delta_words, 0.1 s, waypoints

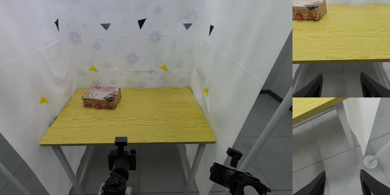R 300 593 333, 5 73 68, 93 22 -31, 48. L -91 533 400, -1 33 94, 100 0 1, 53. Base. Camera 649, 0 55 83, 100 0 0

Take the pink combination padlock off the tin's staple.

R left 7 up 3 away 2 tipnear 3 cw 1 tipleft 2 close 1 L down 2 near 2 tipnear 1 cw 1 open 1
